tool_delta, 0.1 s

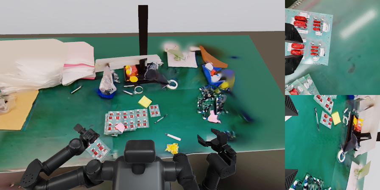R 420 1083 367, -31 58 75, 92 0 39, 108. L -398 1223 355, -9 99 8, 59 -1 81, 27. Camera 1357, -1 85 53, 100 1 0

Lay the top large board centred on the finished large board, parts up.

L491491553503500490483
